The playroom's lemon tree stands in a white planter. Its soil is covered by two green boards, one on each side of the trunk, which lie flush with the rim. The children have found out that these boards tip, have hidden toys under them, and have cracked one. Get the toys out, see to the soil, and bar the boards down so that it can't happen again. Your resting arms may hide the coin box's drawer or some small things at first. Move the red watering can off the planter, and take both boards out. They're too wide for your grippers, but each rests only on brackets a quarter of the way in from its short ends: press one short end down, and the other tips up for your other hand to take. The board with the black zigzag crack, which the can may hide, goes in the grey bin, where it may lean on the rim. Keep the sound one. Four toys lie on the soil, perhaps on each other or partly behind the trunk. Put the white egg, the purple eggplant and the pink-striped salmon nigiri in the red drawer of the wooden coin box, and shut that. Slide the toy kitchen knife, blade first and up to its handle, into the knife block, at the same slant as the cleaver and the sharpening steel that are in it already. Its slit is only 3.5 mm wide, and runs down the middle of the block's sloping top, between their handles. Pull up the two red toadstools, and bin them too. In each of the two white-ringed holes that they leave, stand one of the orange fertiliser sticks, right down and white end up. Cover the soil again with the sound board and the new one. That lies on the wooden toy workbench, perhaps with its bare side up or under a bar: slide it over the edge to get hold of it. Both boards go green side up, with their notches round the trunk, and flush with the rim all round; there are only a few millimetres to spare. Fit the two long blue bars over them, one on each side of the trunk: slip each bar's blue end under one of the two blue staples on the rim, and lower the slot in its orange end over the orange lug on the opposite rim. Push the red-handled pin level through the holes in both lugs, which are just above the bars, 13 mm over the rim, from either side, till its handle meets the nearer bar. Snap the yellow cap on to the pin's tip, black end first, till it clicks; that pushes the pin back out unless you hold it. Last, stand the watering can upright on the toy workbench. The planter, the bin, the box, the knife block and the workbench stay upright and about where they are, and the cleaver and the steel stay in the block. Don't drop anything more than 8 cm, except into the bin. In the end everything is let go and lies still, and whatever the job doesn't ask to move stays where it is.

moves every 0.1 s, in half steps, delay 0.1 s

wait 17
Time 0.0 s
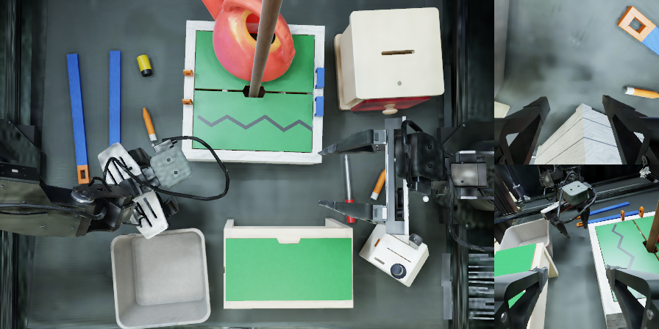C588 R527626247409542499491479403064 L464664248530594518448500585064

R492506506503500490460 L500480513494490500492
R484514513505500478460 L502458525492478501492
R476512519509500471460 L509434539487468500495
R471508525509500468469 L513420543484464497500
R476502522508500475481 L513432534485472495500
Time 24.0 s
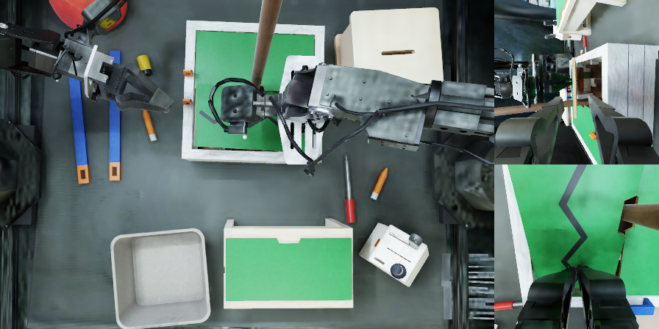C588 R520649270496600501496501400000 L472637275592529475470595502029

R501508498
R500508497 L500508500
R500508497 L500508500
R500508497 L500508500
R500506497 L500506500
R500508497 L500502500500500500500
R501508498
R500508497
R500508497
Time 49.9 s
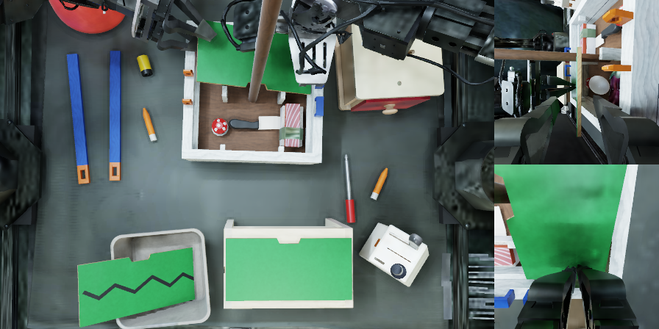C588 R525651299499600501496501400000 L487640301592530475469595499041

R498522496 L505498497
R498522496 L505498497
R498522496 L505498497
R500522494 L505498497
R498522496 L505498497
R498522496 L505498497
R500522494 L505498497
R498522496 L505498497
R498522496
R500522494
R498522496
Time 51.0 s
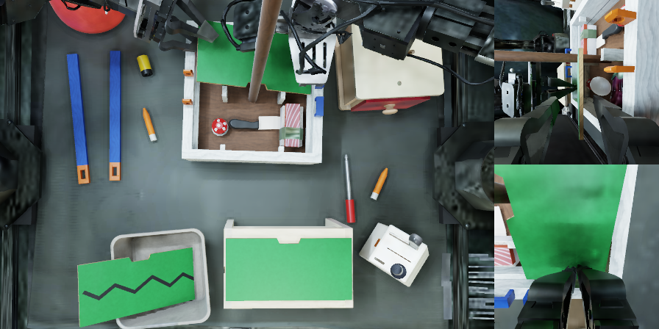C588 R525651299499600501496501400000 L488640300592530474469595500041

R498522496
R498522496 L500500500500500500460
R498522496 L500500500500500500460
R498522496 L500500500500500500474
R498522496 L500498500498500499493
R498522496
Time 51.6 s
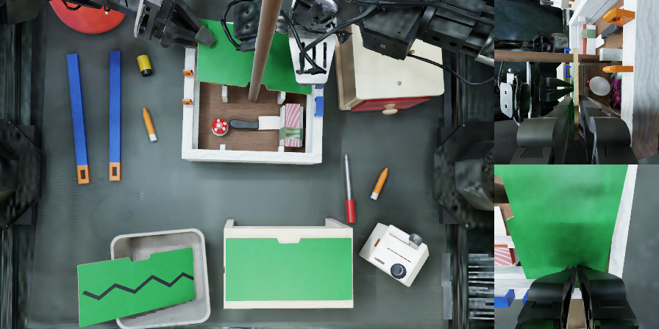C588 R525650299499600501496501400000 L488640300592530474469595500005

R497522495
R502492494 L500496500
R504464495 L500496500
R510434495 L500474500
R507402498 L500452500
R537394500 L500434503
R567404499 L500424506
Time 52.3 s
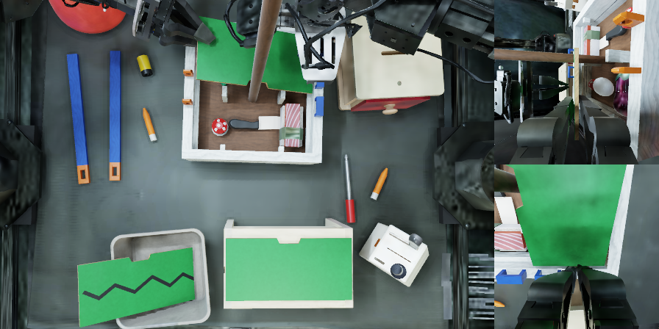C588 R528642297503600499496499400000 L488637300592530474469595498005

R580428502 L494436532
R578452501 L487446558
R552472500 L484464555
R528486498 L455482540
R510494498 L433496519500500500496
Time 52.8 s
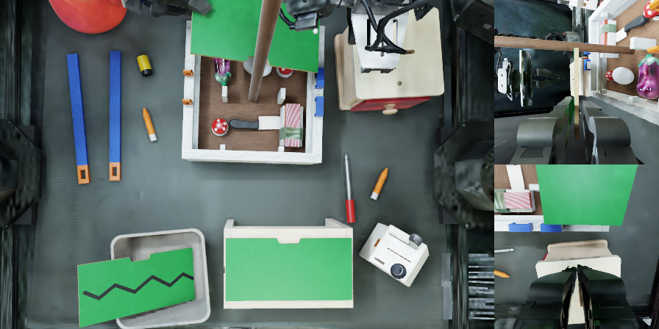C588 R541629298501600501496501400000 L487625307592529473470595500005

R506498500 L415496514
R503496500 L434496509
R503496500 L435496505501500498496
R503496500 L426498500
R503496500 L412498501
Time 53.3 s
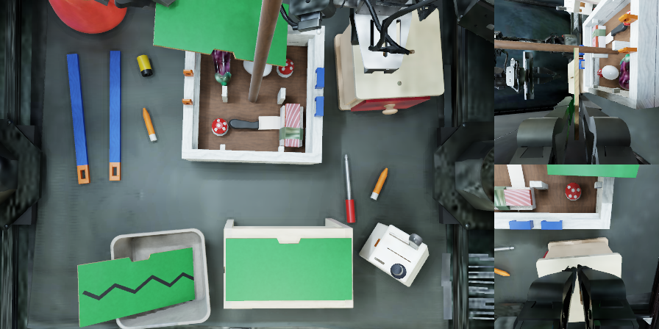C588 R542629297501600500496500400000 L473625309591529472470595501005

R503496500 L432496502
R503496500 L432498497498500499496
R503496500 L425500489
R503496500 L413500488498502499496
R503496500 L434500494
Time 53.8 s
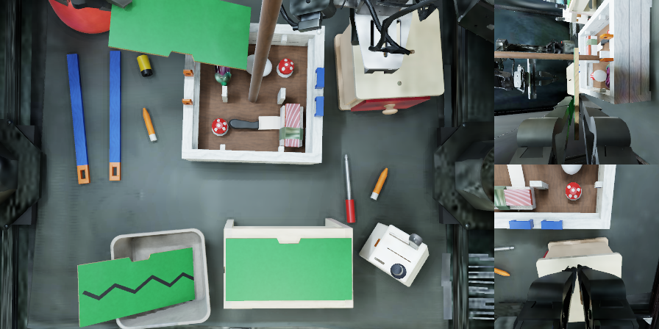C588 R542629297501600500496500400000 L458625308591528470471596501005

R503496500 L451500468498500499496
L457500442498502496496
R503496500 L455502430498504496496
R500496500 L472502426497502497496
R500496500 L495502420497502497496
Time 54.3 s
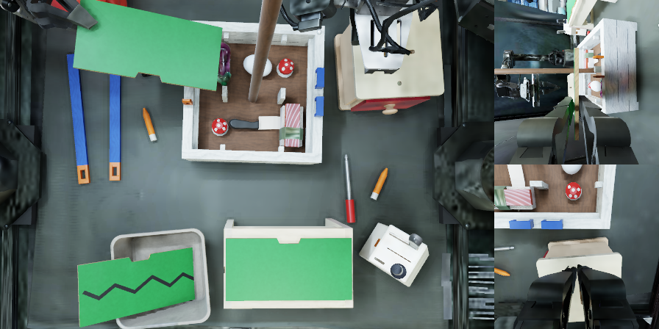C588 R542629297501600500496500400000 L448625299591526468473596502005

L508502414497504497496
R503496500 L509504437
R502496501 L511504438
L516504432497500497496
L521504418497504497496
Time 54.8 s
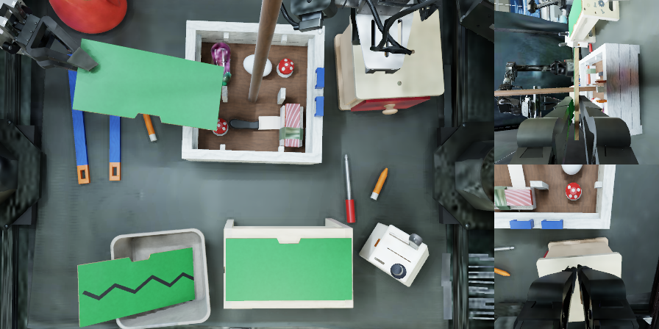C588 R542629297500600501496501400000 L450624284591524466475597502005

L514506438
L512506439496502499496
L515506434496500499496
L519506419496502499496
L512506439
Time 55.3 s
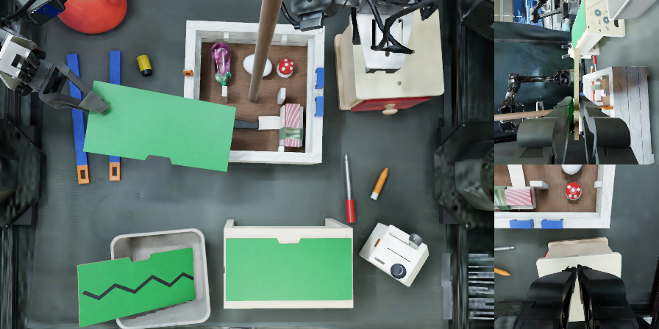C588 R542629297500600500496500400000 L454624269590522463477597503005

L512508439494502500496
L515508434494502500496
L518508418494504500496
L511510441494502500496
L511510444
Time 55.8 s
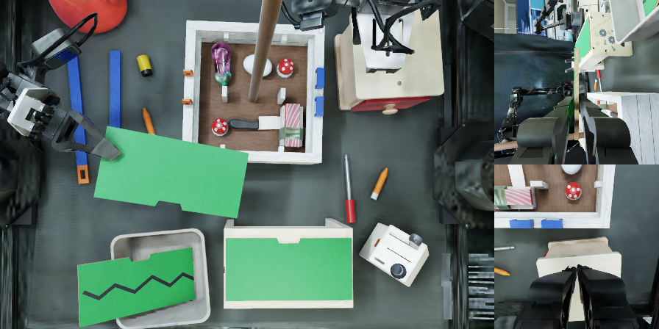C588 R542629297500600500496500400000 L458623254589520460480598504005

L516510438494500500496
L519510419496504499496
L511512441
L522516450494506500496
L534520451496508499496
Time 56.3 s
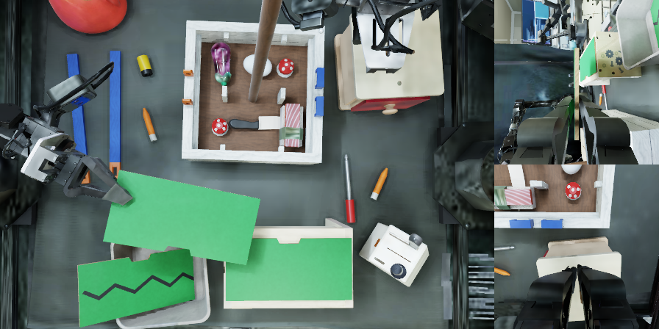C588 R542629297500600500496500400000 L462623240589516457483599503005

L545526436495512496496
L558524447494516492496
L569526462493520489496
L554520480494514492496
L549518486494514492496
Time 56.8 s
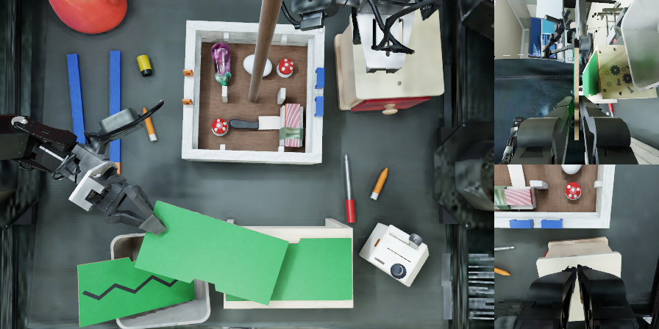C588 R542629297500600500496500400000 L473628229584510447489599502005

L550520485495516490496
L549520486496518489496
L543520487498516490496
L532522490498514493496
L523524491500510494496
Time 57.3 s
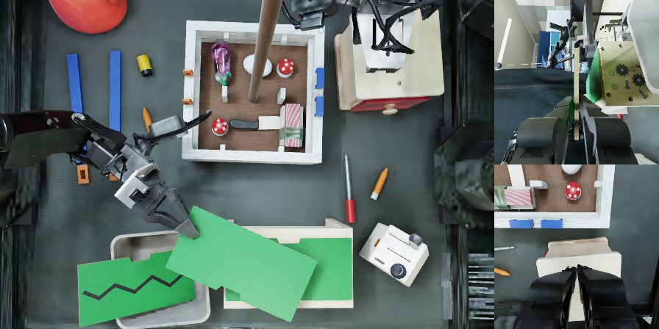C588 R542629297500600500496500400000 L484632227579503438497600500005

L515524492500508497496
L509524492498506499496
L504522495
L501518496498504499496
L501516498
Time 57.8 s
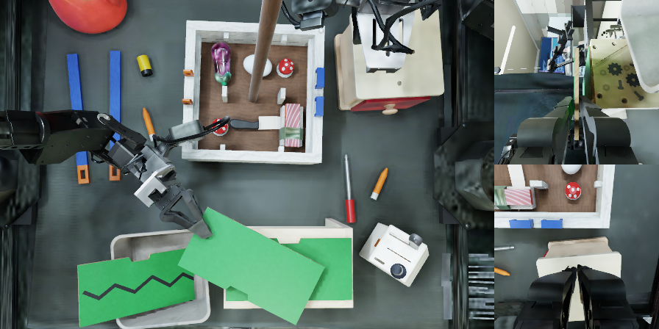C588 R542629297500600500496500400000 L488636226576501435499600500005

L501512498
L498514499
L497512500
L496512499
L497512497
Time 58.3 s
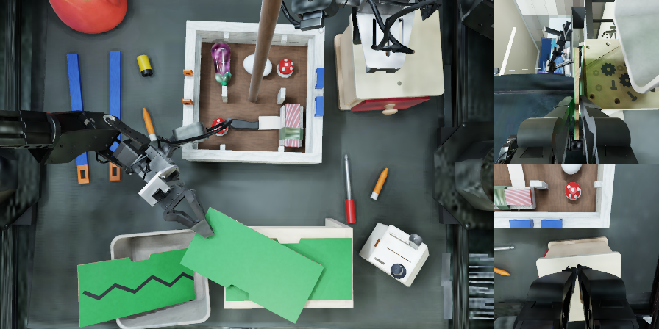C588 R542629297500600500496500400000 L488639225575500434499600500005

L497508500
L497506497
hold
hold
hold
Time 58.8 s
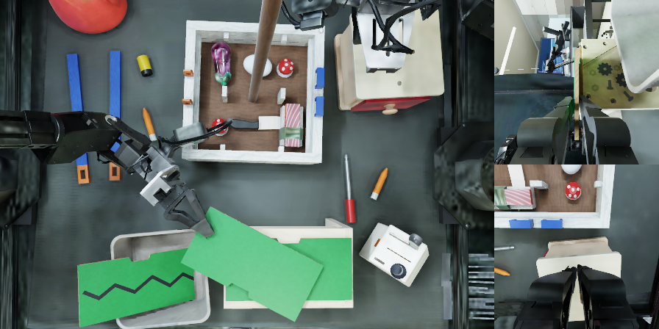C588 R542629297500600500496500400000 L488640226576500434499600499005

hold
hold
hold
R496500502500510500540 L497500500500502500520
R490500505500522500540 L497500500500502500520
R485500508500536500540 L484500513500500500515
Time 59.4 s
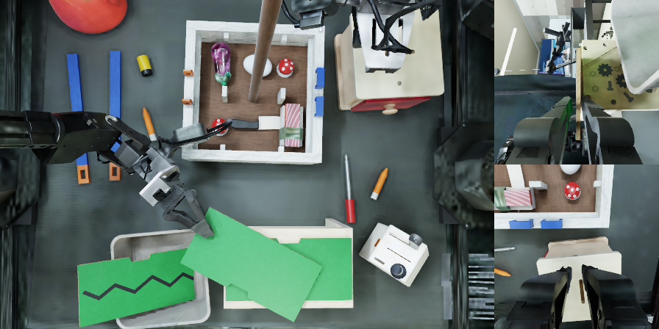C588 R542629297500600501492501400020 L488640225575500434500600499015

R482500511500542500530 L471502528
R481500513500544500516 L461502540
R480500512498544499506 L455498546
R478500513500544500500 L464474530510502503500
R480500514500544500500 L472450508520508504500
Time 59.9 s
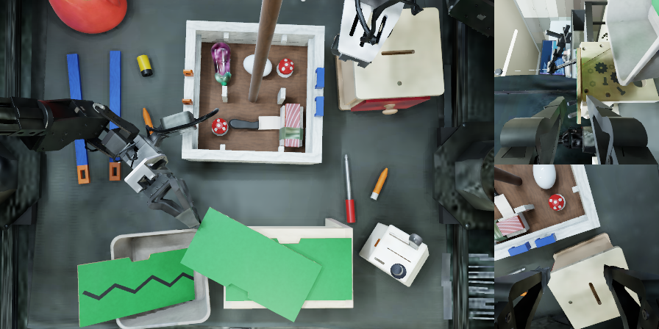C588 R538629299500600500460501408059 L482640230574500433500600500024

R481500513500540500500 L486434488527512505500
R482498511500538500500 L497428479533514505500
R485498511500530500500 L505434478530512502500
R485498511500534500500 L507444482534514503500
R484500513500540500500 L509450492539516504500
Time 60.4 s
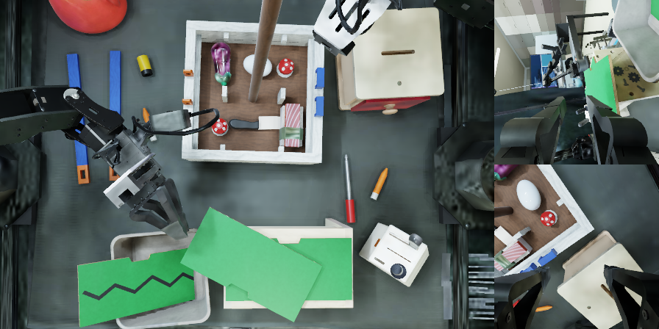C588 R535629301500600500436501424059 L480626227567517428496598519024

R489502504500544500500 L512466510544518504500
R495502496500544500500 L513484522546520502500
R506504481500546500500 L512506539546520502500
R513508466500544500500 L514518551544518504500
R529508448502540501500 L513528559540516505500
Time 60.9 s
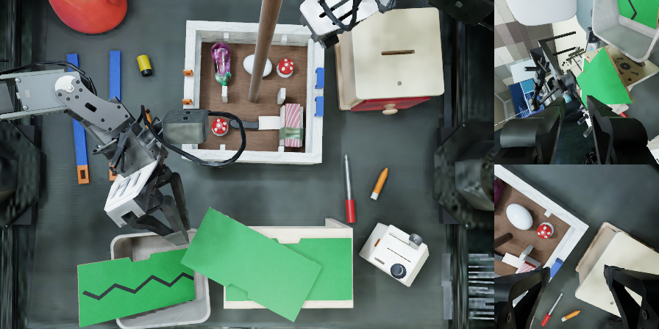C588 R534630301501600500413501451059 L481622229554542427499587549024

R539510433502538501500 L515530563539512504500
R533510444500526500500 L512522550529508503500
R534510442500522500500 L512520544526506504500
R542512436498524499500 L513516543526508504500
R546512428500526500500 L515518547529508503500
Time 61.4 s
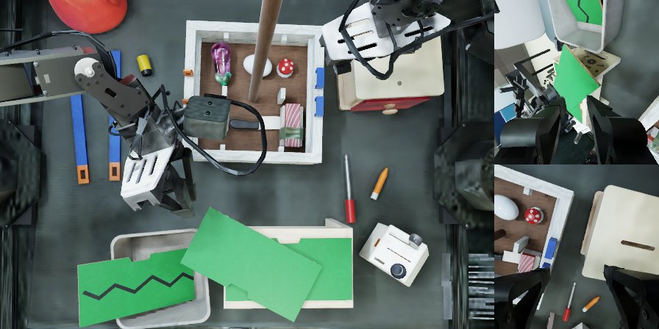C588 R542631290500600500403500476059 L482628238544561434503572569024

R534512448500516500500 L511512536519504503500
R533512449500516500500 L511514536519504503500
R541516443500522497500 L512516542523506501500
R547516430500526497500 L513518546526506501500
R534514448500516497500 L511510533518504500500
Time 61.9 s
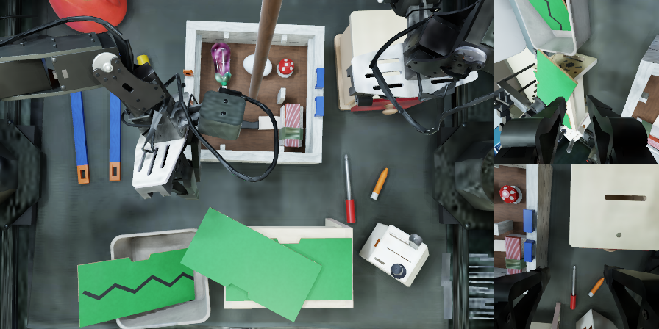C588 R550633278499600500400499495059 L483632245536573442508560580024

R534514451500516497500 L511510533520504501500
R543518444500522497500 L513514537523506501500
R549520431500524497500 L513518543527508502500
R533516452500514497500 L511512530518506500500
R527526462500510494500 L513514534526510501500
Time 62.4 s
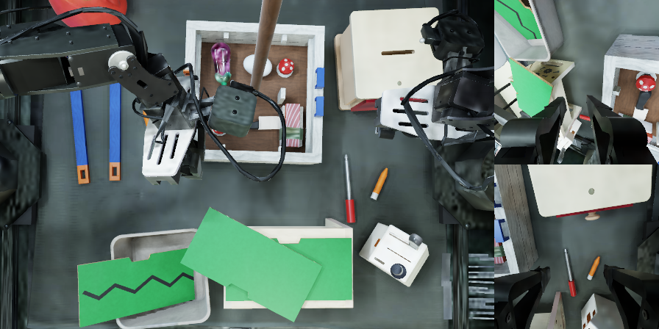C588 R558634265498600500401498512059 L484636252531582452512547588024

R530538465500514494500 L515522547534514503500
R523548470500510494500 L517528557540518503500
R517550480 L519528558543518502500
R511552491 L517526560543518502500
R507554495 L519528558544518501500
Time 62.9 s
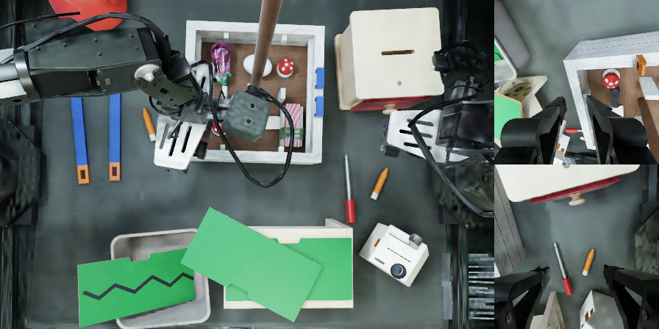C588 R562641260498600500402498519059 L485642262522593472522524595024

R505554497 L518524555540516500500
R507554498 L518520550535514499500
R507554498 L517508533523508498500
R507554498 L515498516511504496500
R507550498 L512494508504500495500
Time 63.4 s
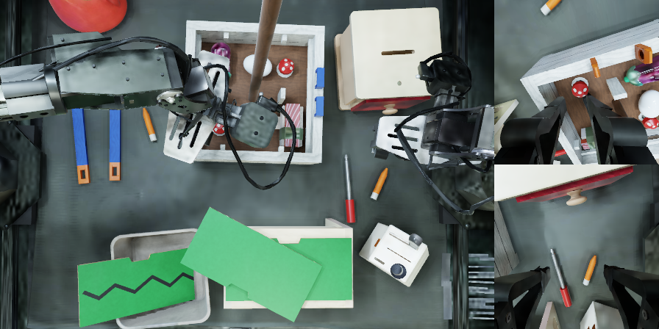C588 R562650260498600500402498520059 L486647271516598492532502595024

R508548497 L510494506
R508542497 L510494506
R508536497 L512492505
R510532498 L510492503
R508530497 L510492503
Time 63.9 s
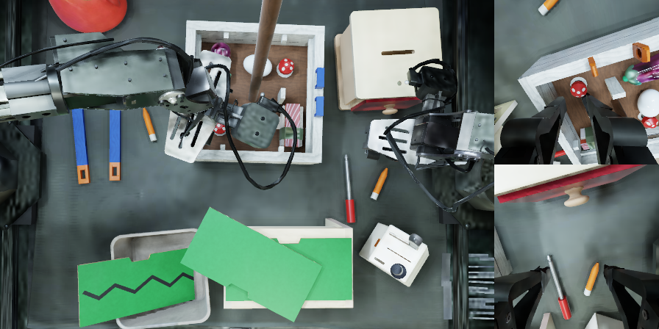C588 R562657260498600500402498520059 L487647272516598492533502594024

R508528497 L510494503
R508524497 L510492503
R511524496 L510492503
R511522496 L510492503
R511522496 L510492503
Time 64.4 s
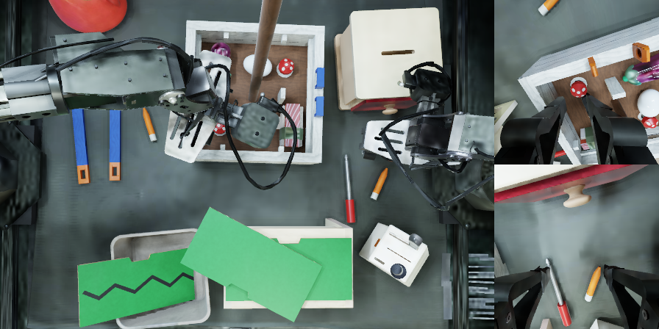C588 R562661260498600500402498520059 L487647272516598492533502594024

R511522496 L510492503
R511518496 L509494502
R511514496 L506496502
R511512496 L504496501
R511512496
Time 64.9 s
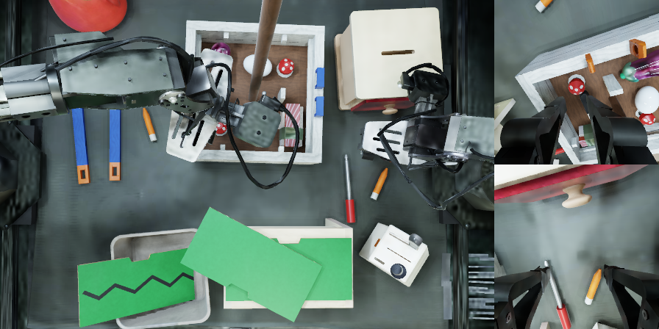C588 R562662260498600500402498520059 L488647272518598493533501595024

R510512498
R508508497
R507508498
R507508498
R505506497
R508508497
R505506497
R505506497
R507506498
R507506498
R507506498
R507506498
R507506498
R507506498 L501514498500500500516
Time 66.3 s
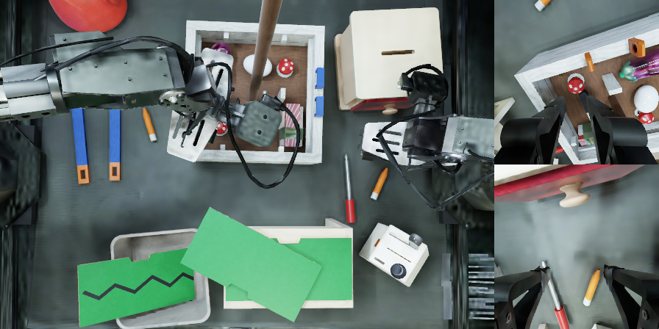C588 R562663259499600500402499519059 L488647272518598493532500595024

R507506498 L503528497500500500516
R504506498 L501538498499500502509
R504504498 L497544497
L495542496
L494540495
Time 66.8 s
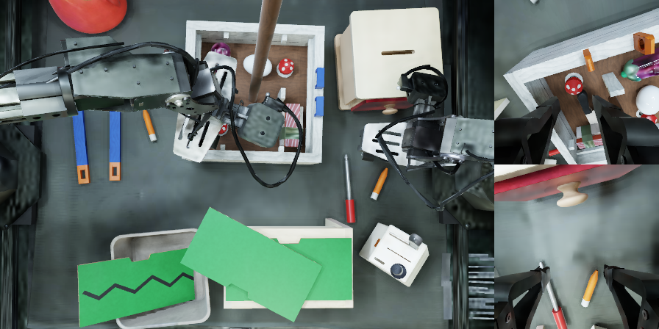C588 R563664259500600500402500519059 L490651272520598494532500595039

L494538495
L494534495
L492530493
L493526496
L491524495
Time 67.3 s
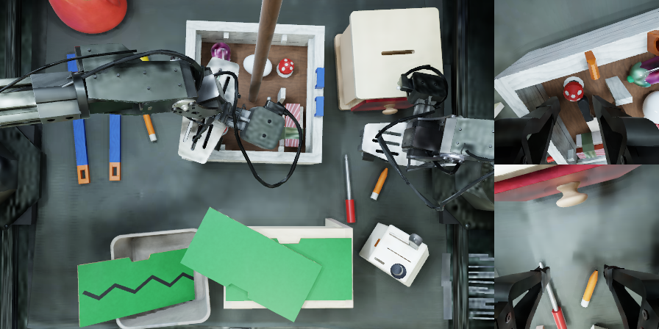C588 R563664259500600500402500519059 L491655272520598494532500595039

L491524498
L490524497
L491524495
L491524495
L491524495
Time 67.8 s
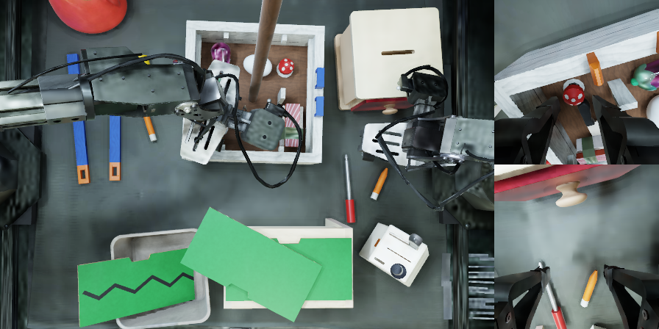C588 R563664259500600500402500519059 L491658272520598494531500595039

L490518497
L489516498
L490512497
L490512497
L491512498
L491512498
L490512497
L491512498
L491514498
L489512498
L491512498
L491512498
L490512497
L488516495
L484520494
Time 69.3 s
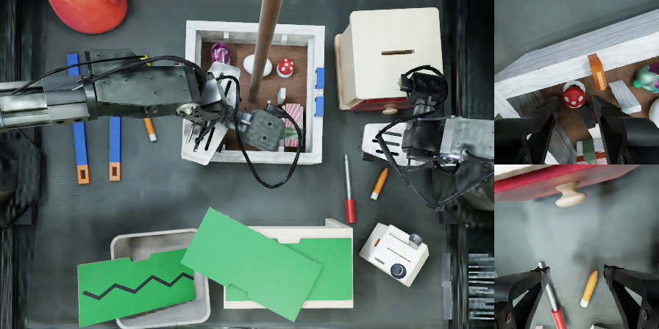C588 R563664259500600500402500519059 L491659272520598494531500595039

L484522494
L485518495
L487514497
L493506499
L497500500
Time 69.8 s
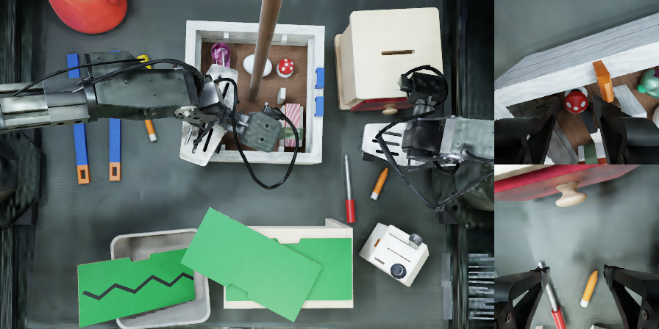C588 R563664259500600500402500519059 L490660271520598494531500595039

hold
hold
L497504500
L496504502
L497502500
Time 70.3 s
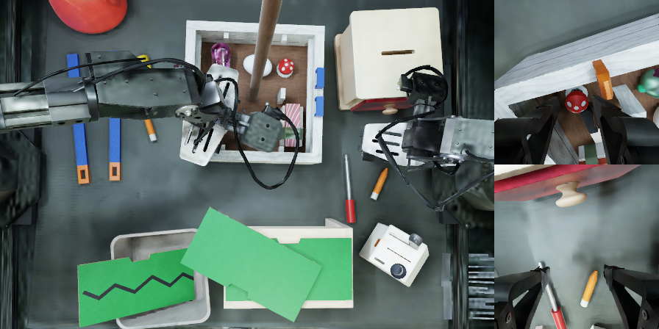C588 R563664259500600500402500519059 L490660271518598493532501595039

L497502500
L499502502
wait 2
L499502502500500500461
L497502500502500501461
L499502502500500500474
L498502499500500500474
L499502502500500500474
L499478502
L497456500
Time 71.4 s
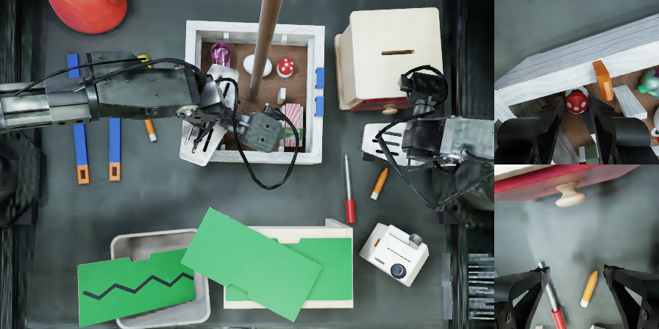C588 R563664259500600500402500519059 L490660271518598493532501595027

L500436503
L502424501
L500404500
L497386500
L477384475500506494490
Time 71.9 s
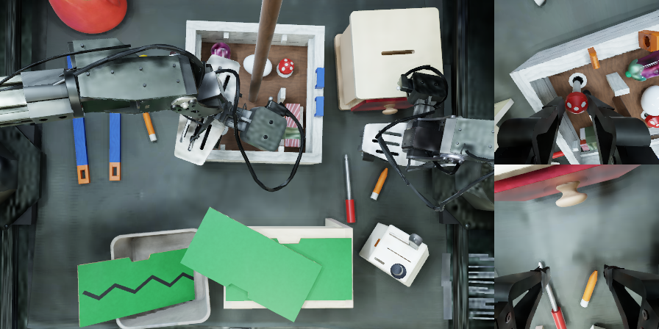C588 R563664259500600500402500519059 L490647271517598492533502594027

L456392449497514492490
L448416435493520489490
L444442433494520492490
L443458438492518493490
L460474458495512496490
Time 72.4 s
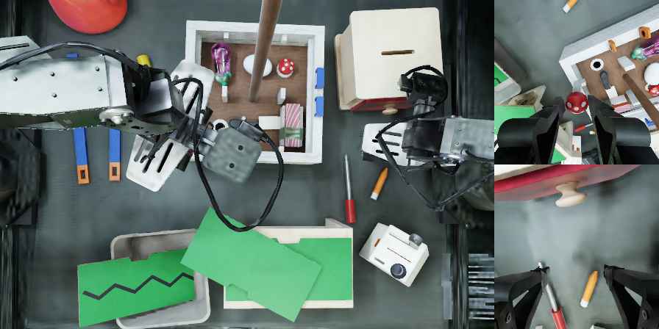C588 R563664259500600500402500519059 L481628260522597488543502590027

L460476458495512496490
L454474453495514496490
L446468440494516495490
L461478456495512496490
L461488453494514498490
